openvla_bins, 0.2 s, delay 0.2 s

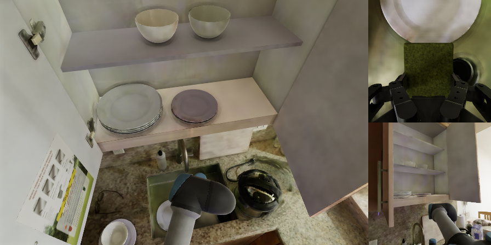R 53 530 1363, -14 70 70, -53 -65 54, 63. Camera 1455, 0 -65 -76

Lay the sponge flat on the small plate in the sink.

75 155 112 128 139 141 188
